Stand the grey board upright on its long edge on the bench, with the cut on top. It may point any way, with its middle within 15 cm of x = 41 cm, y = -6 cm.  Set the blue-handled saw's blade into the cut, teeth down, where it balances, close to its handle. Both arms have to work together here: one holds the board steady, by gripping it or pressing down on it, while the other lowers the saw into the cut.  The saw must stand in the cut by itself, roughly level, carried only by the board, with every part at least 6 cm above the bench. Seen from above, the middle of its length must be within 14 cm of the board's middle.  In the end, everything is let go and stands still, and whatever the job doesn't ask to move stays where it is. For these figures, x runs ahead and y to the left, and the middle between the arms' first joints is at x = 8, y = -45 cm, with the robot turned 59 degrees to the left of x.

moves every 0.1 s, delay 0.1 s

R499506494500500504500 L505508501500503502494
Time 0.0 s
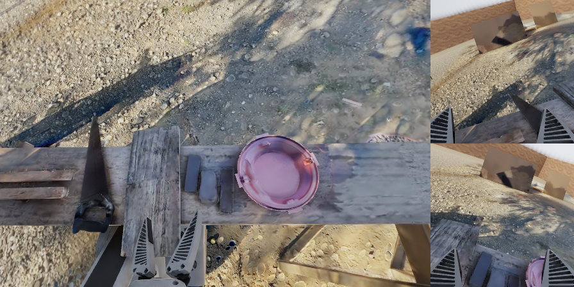C565 R474619260503539592594468510119e444577101 L343616265501536593595528488119e287554126

R498511488500501509500 L510516501500505504494
R498519481500502513491 L517524502500508506490
R498523478500502515492e501480490 L520527503501510507494e495516517
R500519482500502511500e510485490 L515520503501507506500e498514510
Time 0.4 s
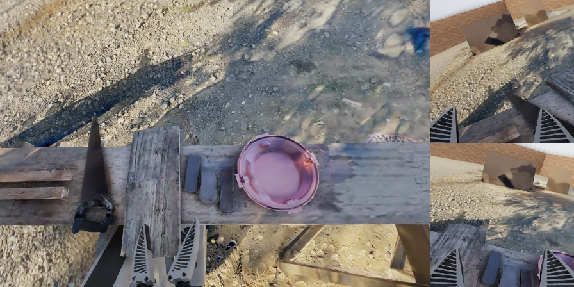C565 R472625254498537593599486508110e442572099 L349626265508537593591535478106e285557131

R498519483500501510495 L513520503500507506494
R496521481500502514495 L517525503499509507494
R499518484500502511500 L514521501499507506500
R499519484500502511495e510495495 L515520502499508506493
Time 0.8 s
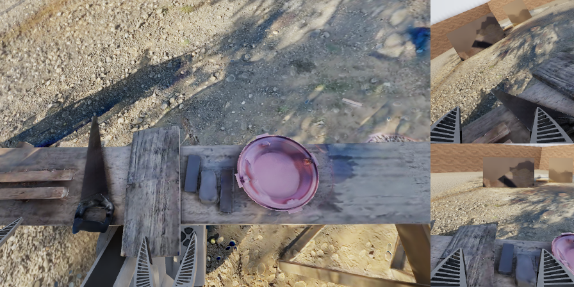C565 R471632248494536593600503506105e443568097 L355634266514539591585542469100e283562138

R497522481500502515495e514496495 L518527501497510507493
R498519484500500510500 L513520501498507506500
R497519485500501511495 L514518501498508506494
R495524483501502517495 L518524500496510507494
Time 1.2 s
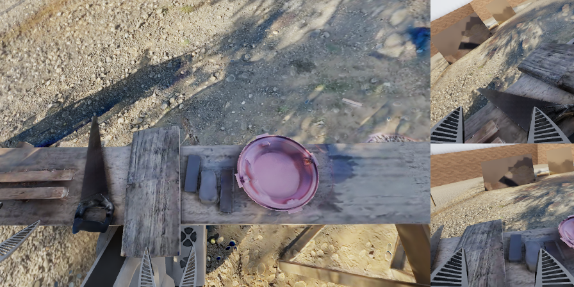C565 R469640241489534593597522504097e445568096 L362644265521544587578547458089e281564147

R495528481501503518493 L519527500495511508490
R496528482501503518495e508510502 L518525500495511508493
R494527484501502518493e511512503 L516523500495512508490
R490528485501501518495 L515521499495512508494
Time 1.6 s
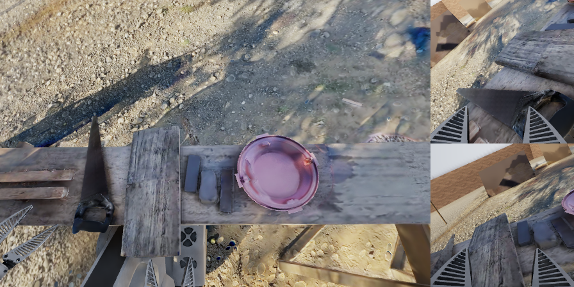C565 R466652233483529594588548501087e446572097 L370655263530553579564550442075e280567157

R489527488501502519493 L514520497494511508491e500506520
R489527489501502519495 L513518498494511508494e501508517
R488526490501502519492 L512514500496510508490
R486527491500502519494 L510512500496510508493
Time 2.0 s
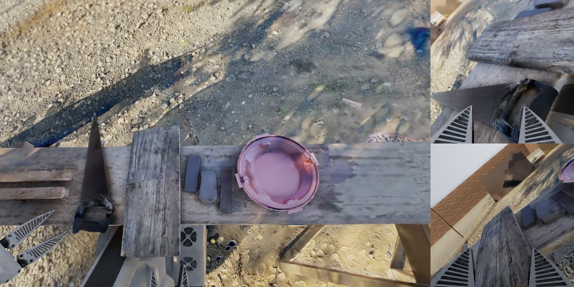C565 R462663228479522595572570499077e448579101 L376665259535564568548550428061e280568165

R485526493501502519494 L509509501496511508492
R484525495501502519500e506522514 L508508500496511509495
R483524497501502519500e506522515 L506507501497511509500e503508517
R483524497501501519500 L505505503498511509500e503508516
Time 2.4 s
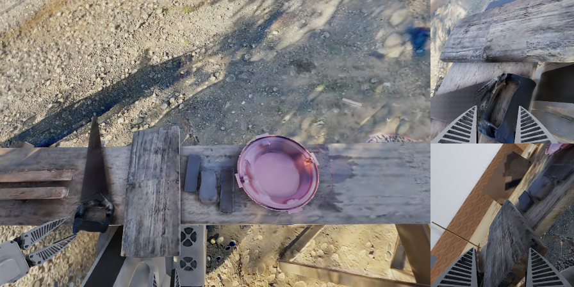C565 R456673224478515596550587498071e448587107 L380670257537573557529549418053e281571174

R481523500501501519500 L505507498497510509500
R480521502501502519500 L503504501497510509500
R480518505501502518500 L502501503498509508500
R481514506500501516500 L501500504500507507500
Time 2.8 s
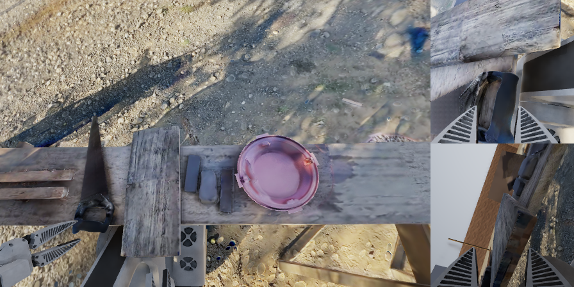C565 R449681224477508597525597498071e448596114 L382675253535581546511546412053e282573181

R485510506500501513500 L501500503500506506500
R491505504501501507500 L501498504500503503500
R492504504501501505500 L500497505501502503500e503507502
R491504504501501506500e504506507 L501500500500503504500e504509502
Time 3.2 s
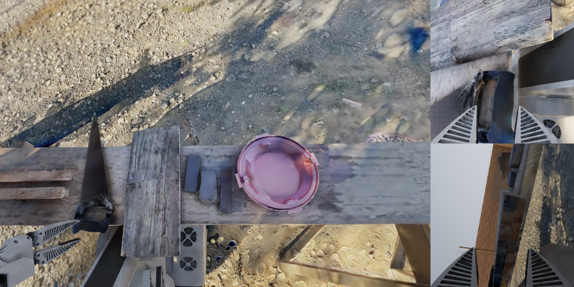C565 R445685225478504597513599499071e448600120 L381675254532584545502547412053e283575186

R491504504500501507500e505506506 L502502497499503503500
R496504503500500504500 L501500501
R495502503501500504500 L500500501500502502500
R494502503501500504500 L499501499499502502500
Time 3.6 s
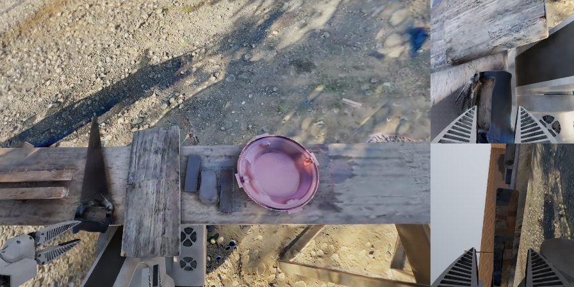C565 R442686226479502598506600499071e449602122 L382676252531585542497545411053e285577187

R494502503500500504500 L499500502500501502500
R494501503500500504500 L499501501500501502500
R494501503500500504500 L500500501500501502500
R496500502
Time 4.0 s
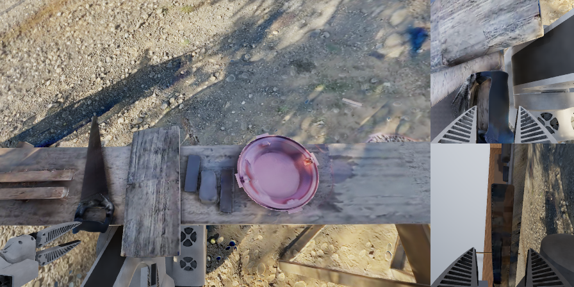C565 R440687226478501598501600499071e448604124 L382676252529586541494544411053e285578188

R498499502 Le501503497
R498499501 Le500502495
L500502498
hold
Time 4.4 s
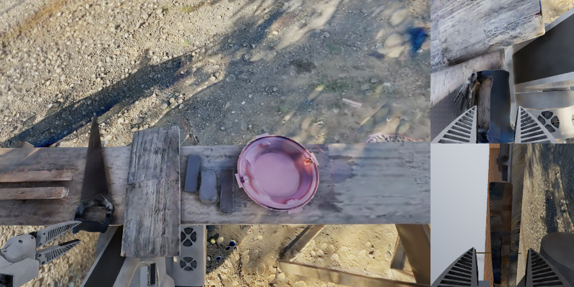C565 R440687226478501598501600499071e448604124 L382676252529586541494545411053e286579188

hold
hold
hold
hold
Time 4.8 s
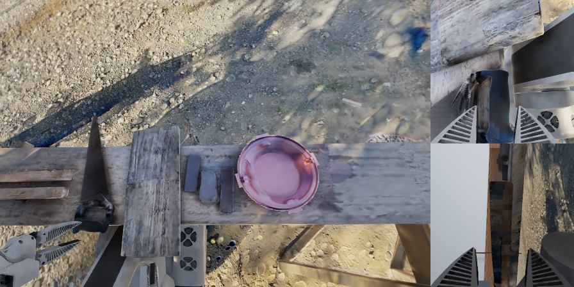C565 R440687227478501598500600499071e448604125 L382676252529586541494545411053e286580188

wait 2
R498500512500500500495 L503510504
R497500521500500500495 L505518508499501500500
R497498519 L506514507
R497499516 L505511506
R497500515 L506511504
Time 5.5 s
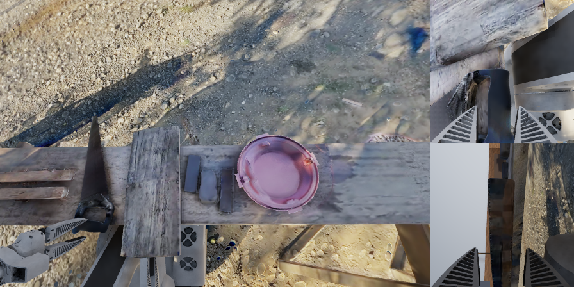C565 R439687233478501598500600499066e448605127 L383683255529587540493544410053e288583189

R497499514 L505509505
R498499511 L504507505
R498499509 L503506504
R498500506 L503503502
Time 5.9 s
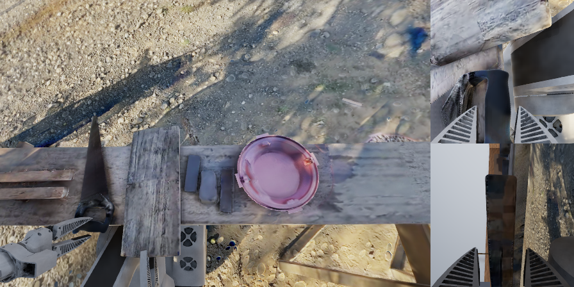C565 R438687238479501598500600499066e447606128 L384686256529587540493543410053e290585190

R499500505500500500495 L503502502
R499501505500500500495e505502501 L503503502
R499500505e506502501 L502504503
R502501504 L502503502
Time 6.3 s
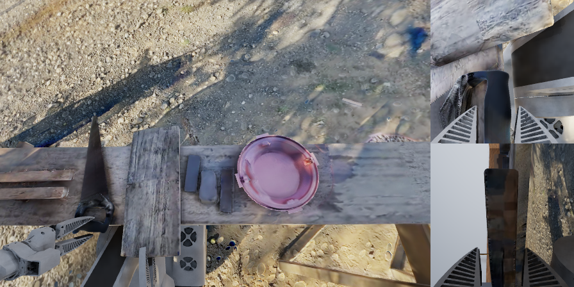C565 R437687240478501598499600499061e448606128 L385687257529587540493544410053e290586190

R501501504500500498495 L502503502501500499494
R500500505500500499495 L503504502500500499494
R500500504500500499482 L502504499499500500490
R500500502500500499485 L502501498499500500493
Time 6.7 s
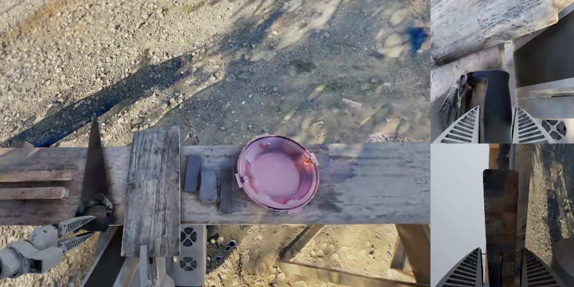C565 R437687241479501598500600499048e448607129 L386688258530586541493544411045e291587190

R500500501500500499493 L501500499500500500494
R501500501500500499493 L500500499500500500494
R501500500500499499493 L500500499500500500494
R500500500500499499475 L500500499500500500477
